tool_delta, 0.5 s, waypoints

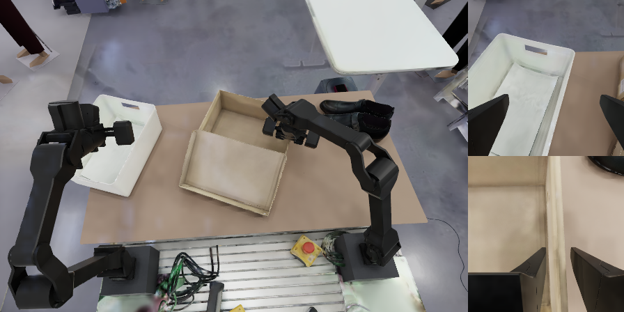R 189 801 527, 20 91 36, 93 -5 -38, 22. L -376 616 444, -2 64 77, 100 -1 4, 86. Camera 902, -2 87 49, 100 2 0

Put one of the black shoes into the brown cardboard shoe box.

R500500476500500500513 L500500500500500500501
